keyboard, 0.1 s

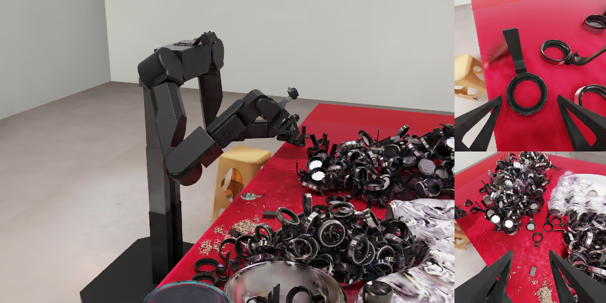R 218 510 1618, 70 65 30, 32 9 -94, 60. L 338 810 2360, 56 63 54, 69 1 -72, 93. Base. Camera 835, 0 34 94, 100 0 0

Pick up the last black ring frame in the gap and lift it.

L> a2 r8 s6 k1
